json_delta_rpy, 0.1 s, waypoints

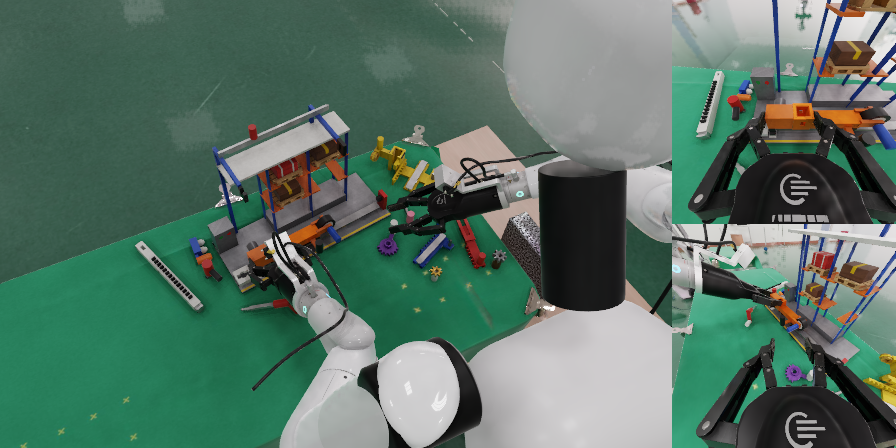R 490 -73 151, 40 81 -44, 90 -43 4, 52. L 573 197 74, 87 9 -48, 12 -99 2, 81. Camera -133 351 1196, 52 -24 -82, -42 -91 0

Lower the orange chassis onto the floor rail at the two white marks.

{"right": {"position": {"x": 0.5, "y": -0.1, "z": 0.3}, "rotation": {"roll": 0.1, "pitch": 0.0, "yaw": 0.0}}, "left": {"position": {"x": 0.2, "y": 0.7, "z": -3.8}, "rotation": {"roll": 0.1, "pitch": 0.1, "yaw": 0.0}, "grip": 0.40}}
